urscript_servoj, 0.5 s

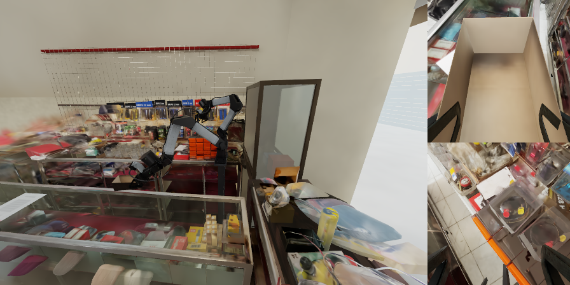R joints -30 58 47 -38 0 5, 251 -305 410, 57 -33 -75, -55 -83 -5, 92. L joints 32 141 72 35 17 9, 501 419 179, 82 18 -54, 23 -97 3, 77. Camera -60 1127 671, 11 -94 -31, -99 -11 -1
servoj([-0.5176, 1.0104, 0.8232, -0.6682, 0.0034, 0.0867]) # right
rq_move(16) # right
servoj([0.5669, 2.4634, 1.2517, 0.6185, 0.2955, 0.1514]) # left
rq_move(54) # left

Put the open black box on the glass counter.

servoj([-0.4098, 1.3078, 0.8973, -0.7739, 0.5789, 0.9230]) # right
rq_move(15) # right
servoj([0.5770, 2.8342, 1.5879, 0.6989, 0.0372, -0.0260]) # left
rq_move(66) # left
